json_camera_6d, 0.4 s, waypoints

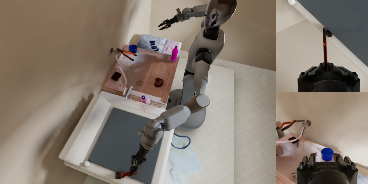R 218 -656 1596, -89 38 25, -20 -82 54, 49. L -39 464 883, -43 89 12, 76 29 57, 9. Camera 1261, 0 -55 -84
{"right": {"position": [0.218, -0.656, 1.596], "rotation": [-0.412, -0.426, -0.805, -0.198, -0.821, 0.536], "gripper": 0.049}, "left": {"position": [-0.039, 0.464, 0.883], "rotation": [-0.478, -0.338, 0.810, 0.764, 0.294, 0.574], "gripper": 0.009}}

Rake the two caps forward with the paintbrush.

{"right": {"position": [0.218, -0.656, 1.596], "rotation": [-0.413, -0.427, -0.804, -0.197, -0.821, 0.537], "gripper": 0.050}, "left": {"position": [0.001, 0.476, 0.875], "rotation": [-0.468, -0.340, 0.816, 0.770, 0.296, 0.565], "gripper": 0.000}}
